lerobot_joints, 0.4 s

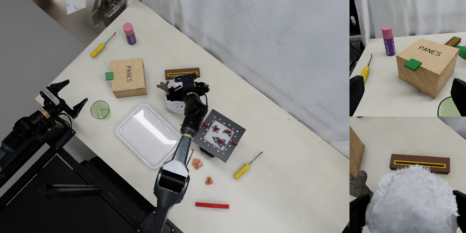R joints 23 126 -108 29 46 -45, 490 -6 177, 36 53 -77, 81 -59 -3, 90. L joints -2 1 0 -2 20 5, 178 301 190, 96 0 -27, -3 -99 -10, 100. Camera 170 -243 1273, 18 16 -97, 67 -74 0
{"right_j1.pos": 23.5, "right_j2.pos": 125.6, "right_j3.pos": -108.4, "right_j4.pos": 29.4, "right_j5.pos": 46.5, "right_j6.pos": -44.7, "right_grip.pos": 90, "left_j1.pos": -1.8, "left_j2.pos": 1.1, "left_j3.pos": 0.0, "left_j4.pos": -1.7, "left_j5.pos": 19.7, "left_j6.pos": 5.5, "left_grip.pos": 100}

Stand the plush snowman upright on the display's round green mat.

{"right_j1.pos": 18.9, "right_j2.pos": 130.4, "right_j3.pos": -114.9, "right_j4.pos": 40.5, "right_j5.pos": 50.5, "right_j6.pos": -61.6, "right_grip.pos": 50, "left_j1.pos": -1.8, "left_j2.pos": 1.1, "left_j3.pos": 0.0, "left_j4.pos": -1.7, "left_j5.pos": 19.7, "left_j6.pos": 5.5, "left_grip.pos": 100}
